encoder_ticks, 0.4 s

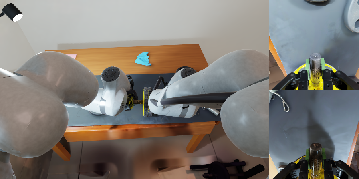R joints 22 15 -3 -141 23 175 84, 536 -152 75, 30 12 -95, -95 -4 -31, 26. L joints -27 20 -2 -133 -12 173 -105, 538 22 79, 28 -19 -94, 96 1 29, 25. Camera -2 -2 859, 63 1 -78, 0 -100 -1
2302,2218,2008,441,2314,4036,3001,26,1741,2279,2026,538,1915,4016,848,25

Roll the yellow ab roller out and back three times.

2274,2294,2010,539,2315,4021,2984,0,1749,2358,2033,630,1912,4030,860,0
